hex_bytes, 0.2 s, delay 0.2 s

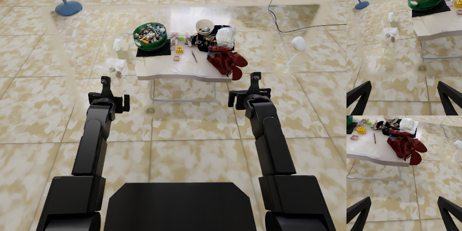R 287 501 398, 7 51 86, 99 -12 -1, 99. L -251 519 391, -10 55 83, 99 15 3, 99. Base. Camera 665, 0 87 50, 100 0 0

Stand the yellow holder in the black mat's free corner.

80080080080080080002480080080080080080002387E808800
